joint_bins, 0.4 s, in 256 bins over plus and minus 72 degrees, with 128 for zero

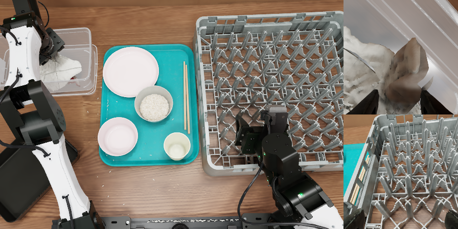R joints 27 39 20 -12 16 21, 268 -180 172, 86 11 -50, 4 -99 -15, 75. L joints 16 143 129 -59 -6 -27, 536 420 76, 26 18 -95, 69 -72 5, 39. Camera 30 33 914, 33 0 -95, -2 -100 -1

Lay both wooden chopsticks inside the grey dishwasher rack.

136 211 213 61 110 145 136 128 108 122 125 130 133 108
